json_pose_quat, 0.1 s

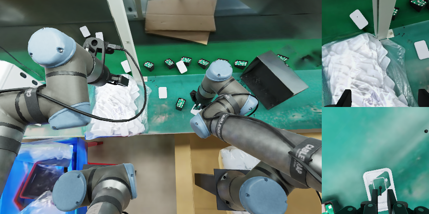R 376 -167 36, -1 0 -100, -67 -74 0, 16. L 381 207 256, 34 -6 -94, -17 -99 0, 88. Camera 75 1 765, 37 3 -93, 3 -100 -2
{"right": {"position": [0.376, -0.167, 0.036], "rotation": [0.001, 0.932, -0.362, -0.003], "gripper": 0.016}, "left": {"position": [0.381, 0.207, 0.256], "rotation": [0.016, 0.981, -0.085, 0.175], "gripper": 0.088}}

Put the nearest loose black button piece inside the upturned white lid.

{"right": {"position": [0.371, -0.164, 0.095], "gripper": 0.056}, "left": {"rotation": [0.016, 0.981, -0.085, 0.174]}}
